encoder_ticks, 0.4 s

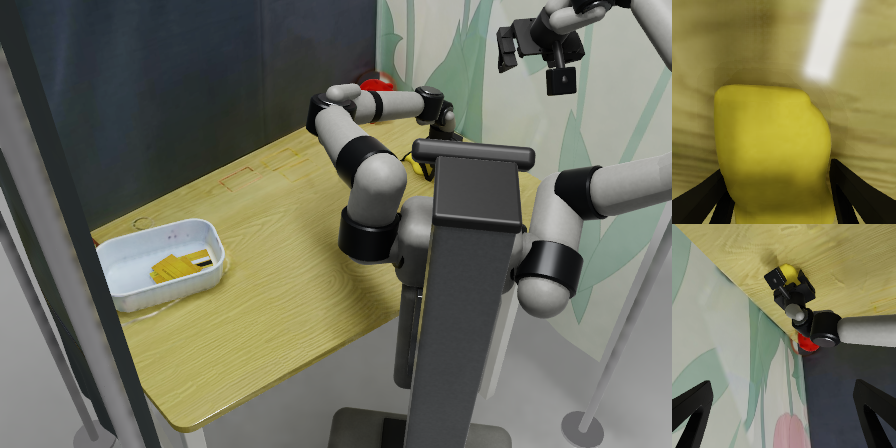R joints -24 127 58 -115 58 -73 -86, 309 -92 440, 47 17 -87, -34 94 1, 89. L joints -79 23 -78 -80 -2 13 -73, 542 32 12, 1 1 -100, -83 56 0, 57. Torso joints 429. Base. Camera -797 81 1031, 73 11 -67, 15 -99 0
1778,3492,2704,735,2711,1216,1070,89,1146,2310,1161,1143,2024,2200,1218,57,429,0,0,2048

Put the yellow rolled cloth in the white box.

1778,3492,2704,735,2711,1216,1070,89,1110,2323,1174,1131,2043,2196,1188,40,429,0,0,2048
